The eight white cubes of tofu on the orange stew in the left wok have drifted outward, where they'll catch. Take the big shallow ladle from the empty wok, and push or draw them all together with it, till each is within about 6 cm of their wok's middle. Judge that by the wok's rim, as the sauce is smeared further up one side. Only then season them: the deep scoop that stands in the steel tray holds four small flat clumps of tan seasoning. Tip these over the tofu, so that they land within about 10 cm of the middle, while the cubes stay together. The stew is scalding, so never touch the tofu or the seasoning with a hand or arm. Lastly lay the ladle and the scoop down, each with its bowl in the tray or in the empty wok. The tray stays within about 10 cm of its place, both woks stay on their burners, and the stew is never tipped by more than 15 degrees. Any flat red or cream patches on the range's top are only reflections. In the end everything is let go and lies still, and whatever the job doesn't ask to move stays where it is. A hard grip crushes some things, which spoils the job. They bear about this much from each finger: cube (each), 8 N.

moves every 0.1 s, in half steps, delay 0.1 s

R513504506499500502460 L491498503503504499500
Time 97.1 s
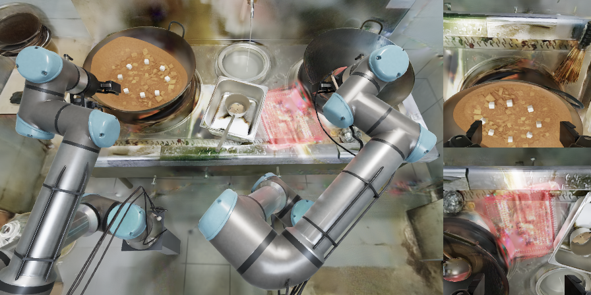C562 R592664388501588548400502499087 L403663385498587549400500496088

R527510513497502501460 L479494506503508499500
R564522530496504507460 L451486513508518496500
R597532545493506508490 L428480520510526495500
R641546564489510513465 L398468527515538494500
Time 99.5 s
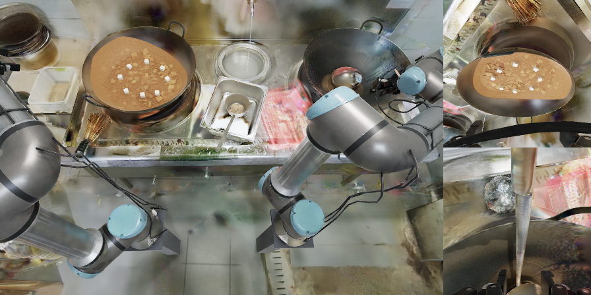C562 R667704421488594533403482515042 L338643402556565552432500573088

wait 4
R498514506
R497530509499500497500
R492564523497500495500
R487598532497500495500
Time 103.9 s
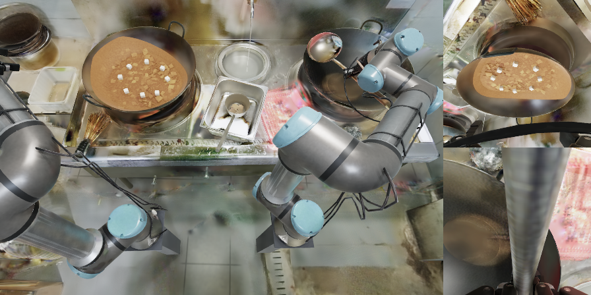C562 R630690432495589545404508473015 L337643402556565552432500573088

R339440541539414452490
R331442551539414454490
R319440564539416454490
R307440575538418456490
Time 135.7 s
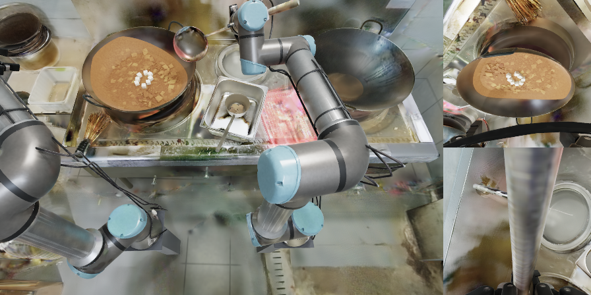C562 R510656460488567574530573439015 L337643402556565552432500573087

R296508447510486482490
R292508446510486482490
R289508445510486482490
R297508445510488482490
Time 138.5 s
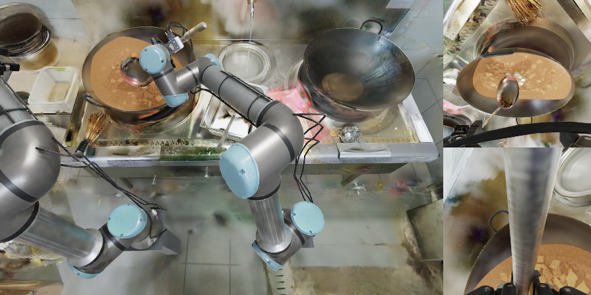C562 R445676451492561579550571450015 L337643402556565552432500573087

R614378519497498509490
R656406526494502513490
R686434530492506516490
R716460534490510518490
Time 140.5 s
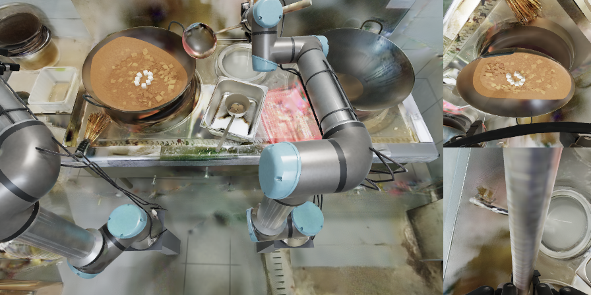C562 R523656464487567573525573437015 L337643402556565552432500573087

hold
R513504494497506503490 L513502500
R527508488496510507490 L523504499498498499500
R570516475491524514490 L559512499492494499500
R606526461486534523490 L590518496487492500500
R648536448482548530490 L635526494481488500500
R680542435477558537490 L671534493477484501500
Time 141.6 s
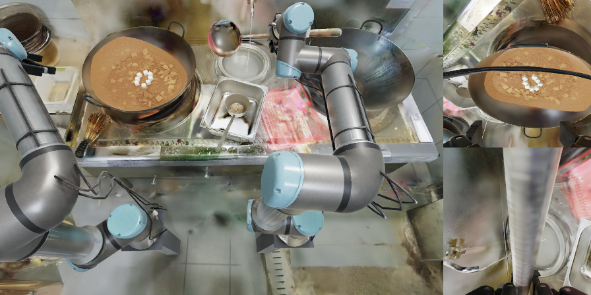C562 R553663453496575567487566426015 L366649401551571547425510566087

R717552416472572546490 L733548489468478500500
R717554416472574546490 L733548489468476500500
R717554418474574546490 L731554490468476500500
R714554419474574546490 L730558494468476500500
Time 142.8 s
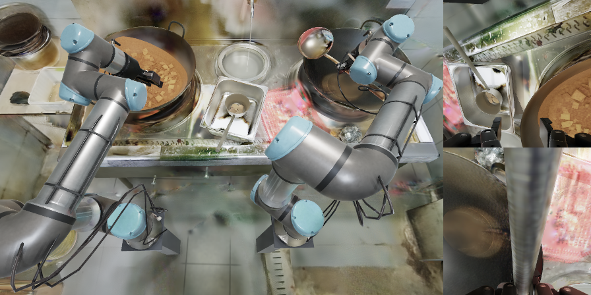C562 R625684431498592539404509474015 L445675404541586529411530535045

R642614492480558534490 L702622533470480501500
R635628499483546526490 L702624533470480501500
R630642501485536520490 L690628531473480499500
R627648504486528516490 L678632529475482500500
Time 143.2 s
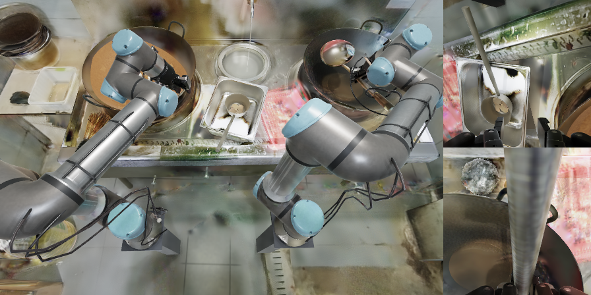C562 R642697430494594533400493500015 L469689408539590521409534524042

R618650506487522513490 L659636528479484499500
R610650505488518511490 L643642526483488501500
R589640504491514508490 L625646524485490499500
R570630504494510506490 L611650522487492500500
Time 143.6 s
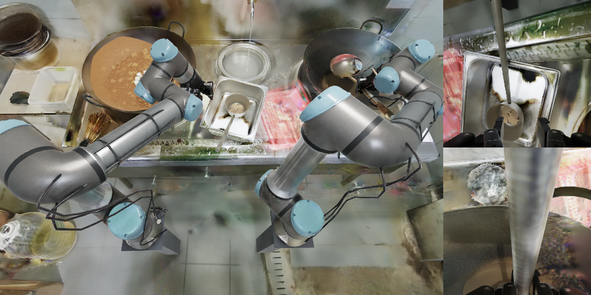C562 R656714431491595528401488511015 L489705412538591515408536514042

R547610503497506503490 L595640519489494501500
R529592501 L581626516491494501500
R516568501 L563600513494496500500
R508548501 L547578509
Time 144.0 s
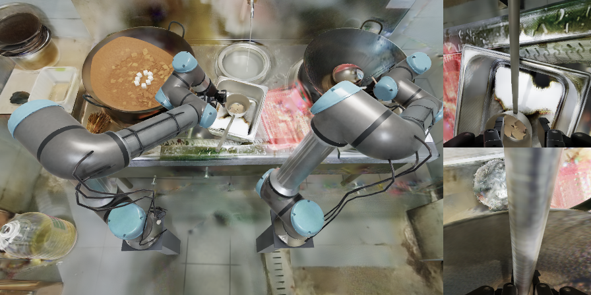C562 R663728431490596527402486514015 L501721414537592512407536510042

R504532499 L530550506
R503520499 L518532504
R501512498 L510518501
R500508500 L504510501
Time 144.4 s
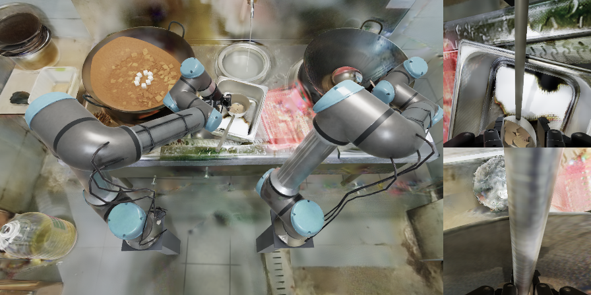C562 R664732431491596527402486515015 L505728415537592511407537508042

R500506500 L502506501
hold
hold
hold
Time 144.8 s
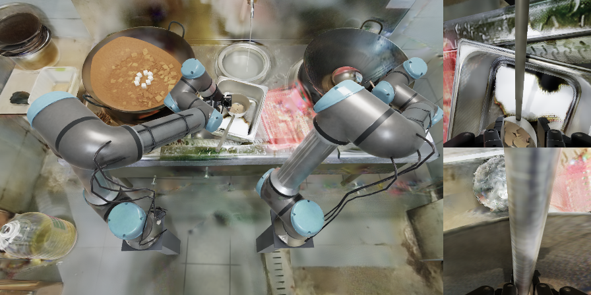C562 R664733431491596527402486515015 L506729416537592511407537508042

hold
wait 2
R499500497499500502527 L506512500
R499500497499500502527 L510526501
R499500497499500502527 L523562506499498502500
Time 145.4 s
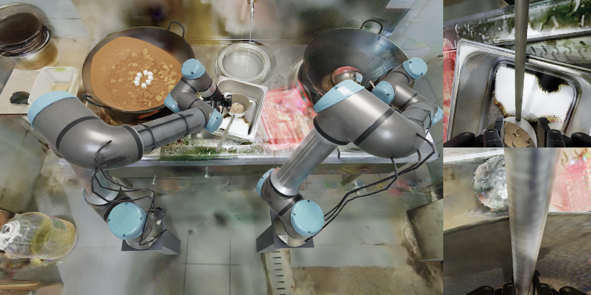C562 R664733431490596527402486515015 L506730416537592511407537508042

R499500497497500501527 L535594509
R501488496500500500522 L542614514
R502478494500500500507 L547626516
R506444487 L546618515
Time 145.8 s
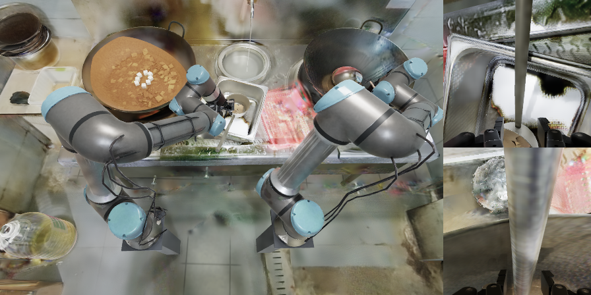C562 R664733431490596527402485515042 L509739416537592511407536508042

R509412480 L542608512
R512366470 L533584509
R514332463 L523564506
R516314459 L515540505
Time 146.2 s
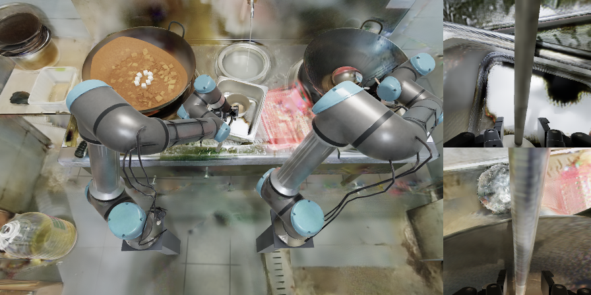C562 R665724429489596527402485515042 L515752418537592511407536507042

R516306457 L509524503
R513332462 L505512504500500500460
R510360470 L503506503500500500460
R505404478 L501502503500500500460
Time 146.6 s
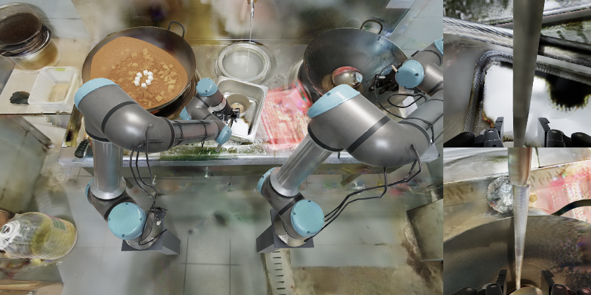C562 R667703424489596527402485515042 L516756418536593511407536507042

R503440486
R500466494 L501498503500500500474
R501480496 L499500502500500500486
R500488500 L499500502500500500486
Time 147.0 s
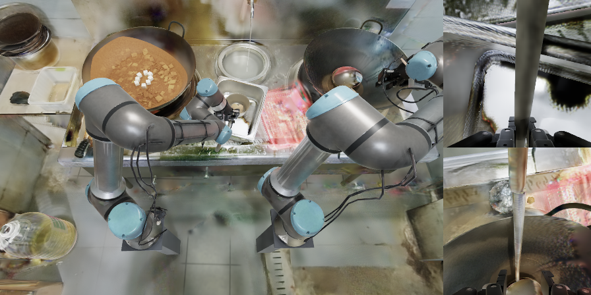C562 R668694422489596527402485515042 L516757418536592511407536507015

R500492500 L500500500500500500486
R500494500
hold
hold
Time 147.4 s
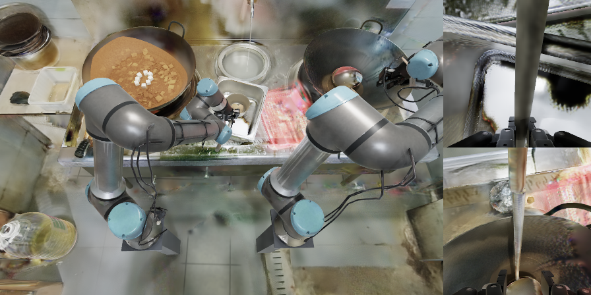C562 R668693422490596527402485515042 L516757418536592511407536507015

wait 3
L500490500
L500480500
L500452500
L499426502
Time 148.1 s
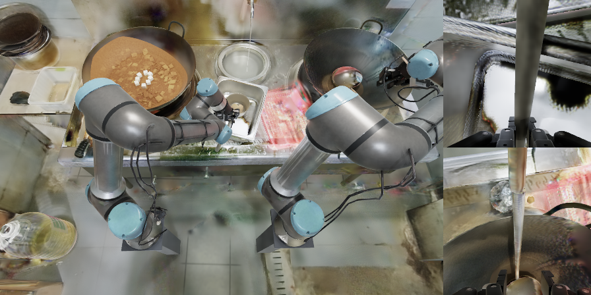C562 R668693422490596527402485515042 L516756418536593511407536507015

L499394504
L497372503
L486346504501496498490
L477328505501492498490
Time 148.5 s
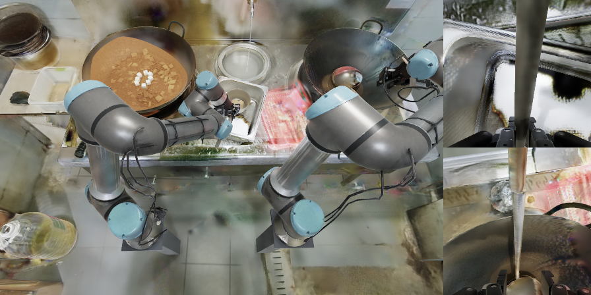C562 R668693422490596527402485515042 L516745419536593511407536507015

L459314510501484498490
L445306513501476498490
L431304517500462500490
L422304520500452500490
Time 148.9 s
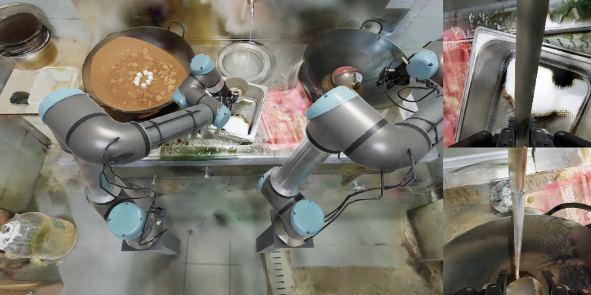C562 R668693422490596527402485515042 L512724420536592513407536502015

L418314525500444500490
L417326527500436500490
L403348533498434506490
L391366537497434509490
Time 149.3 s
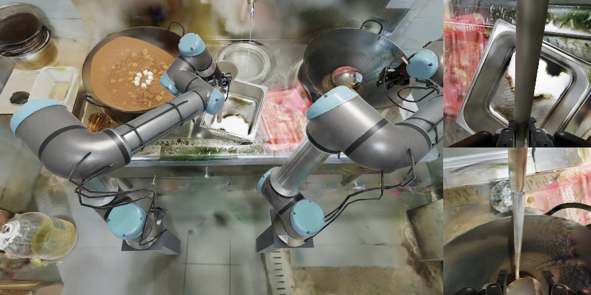C562 R668693422490596527402485515042 L502702422532593520409536481015

L362398541494440517490
L338424545492448523490
L312452547488456530490
L294472550486462535490
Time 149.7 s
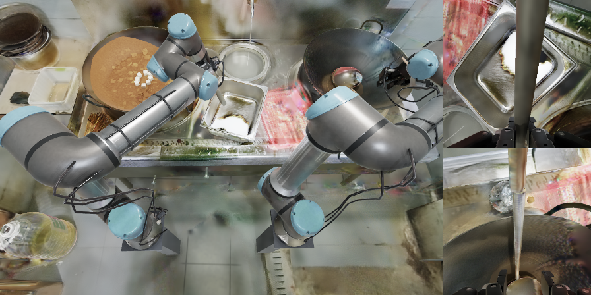C562 R668693422490596527402485515042 L487690427520595525414529458015

L288486548484470537490
L289496544481474538490
L291504538478484541490
L294510531475490542490
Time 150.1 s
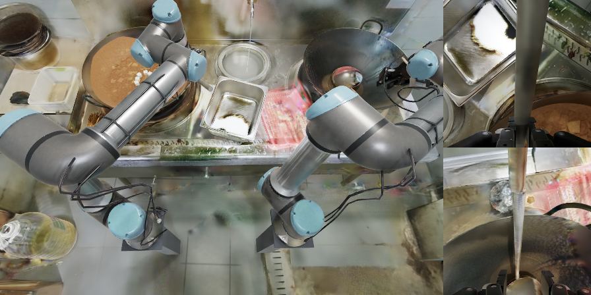C562 R668693422490596527402485515042 L462687433503598520418514445015

L299518522472502546490
L303524515470510547490
L308528506465518547490
L310530502463522549490
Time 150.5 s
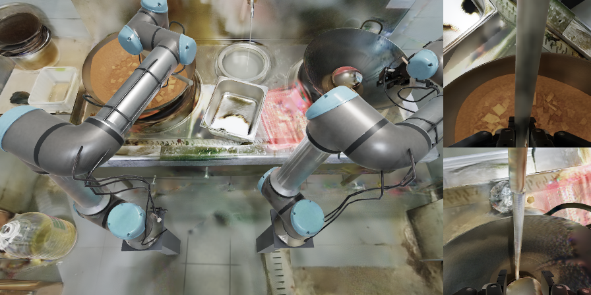C562 R668693422490596527402485515042 L438689436484598509418492443015

L319530499463524549490
L326530497463524547490
L343526498467522542490
L358524497470520539490
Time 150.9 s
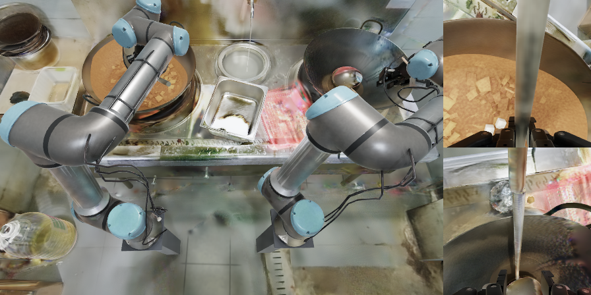C562 R668693422490596527402485515042 L416693436465594497417468454015

L389518499475516530490
L414514499482514523490
L443508500487510515490
L466506501492506510490
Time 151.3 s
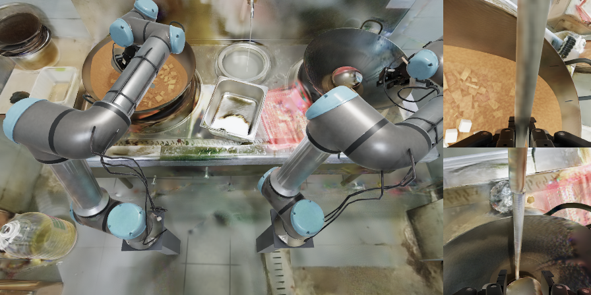C562 R668693422490596527402485515042 L402696436452587490420452464015

L481502500496502505490
L491502501
L496500501
hold
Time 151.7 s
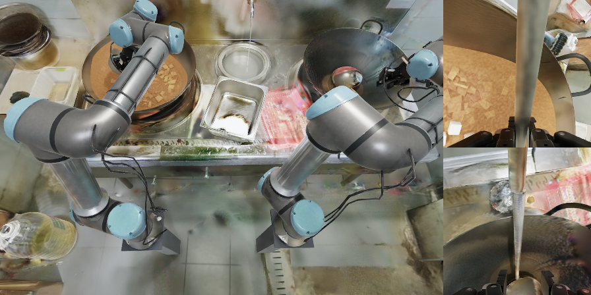C562 R668693422490596527402485515042 L399696436450586489420449467015

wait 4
L501500503496504505490
L503500505490508511490
L505498510480516523490
L508498513470524534490
L509496518462532544490
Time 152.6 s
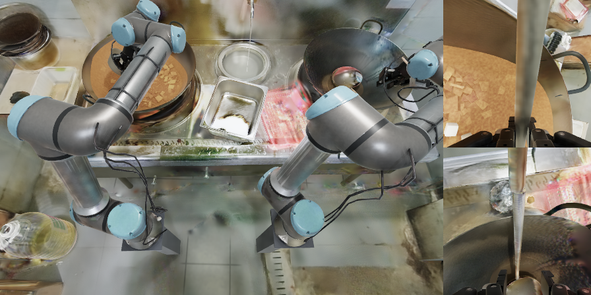C562 R668693422490596527402485515042 L398696436445583487422444471015

L511496523455536553490
L513492525454538556490
L515490526454538556490
L517486525457536553490
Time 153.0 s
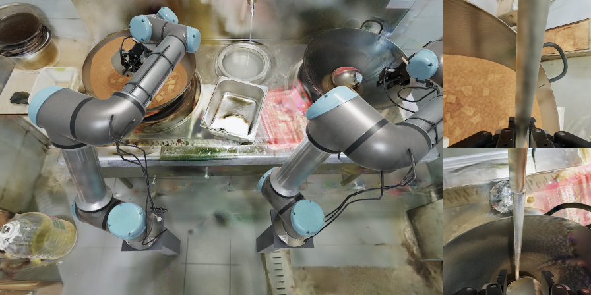C562 R668693422490596527402485515042 L399696439428567483433426492015

L518484523459534547490
L520482521463530542490
L521480520466528539490
L523478520466528539490
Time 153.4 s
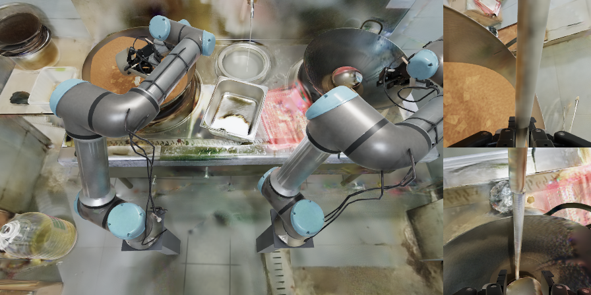C562 R668693422490596527402485515042 L401694441414548484450415514015

L523478518466528539490
L525478519466528539490
L526478517466528539490
L528478518465528541490
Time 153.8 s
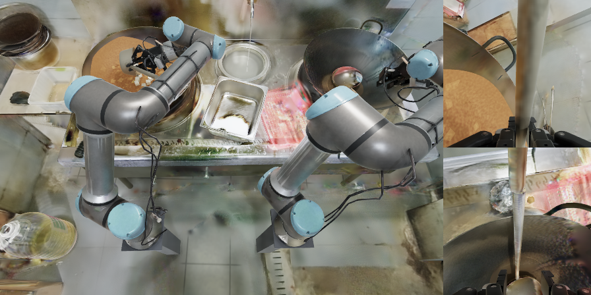C562 R668693422490596527402485515042 L403691444406531488467411532015

L528480516465528543490
L530480516465528543490
L531482514463530542490
L527486513469526536490
